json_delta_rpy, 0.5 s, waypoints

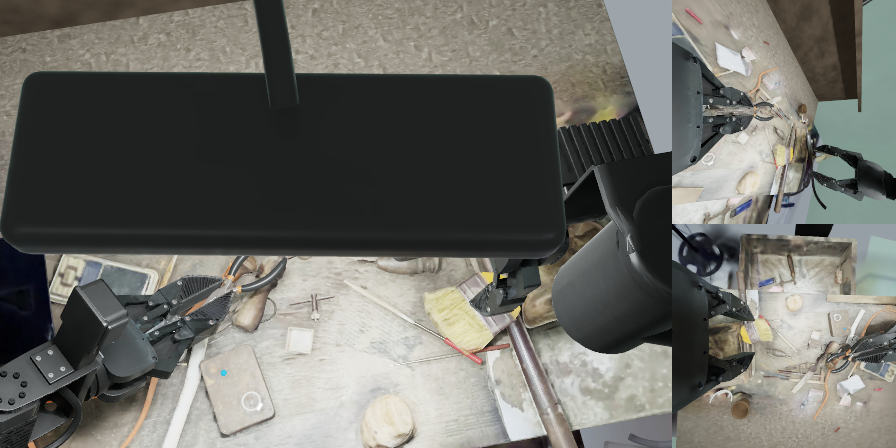R 355 -90 153, -3 12 -99, 97 23 0, 63. L 333 170 98, 56 -63 -54, -75 -66 -1, 15. Camera 135 42 894, 33 0 -94, 1 -100 0

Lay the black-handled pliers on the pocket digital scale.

{"right": {"position": {"x": 0.3, "y": -1.9, "z": 1.1}, "rotation": {"roll": -0.2, "pitch": 0.0, "yaw": 0.4}}, "left": {"position": {"x": -7.5, "y": 117.7, "z": -13.3}, "rotation": {"roll": 0.2, "pitch": 0.7, "yaw": 28.4}, "grip": 0.00}}
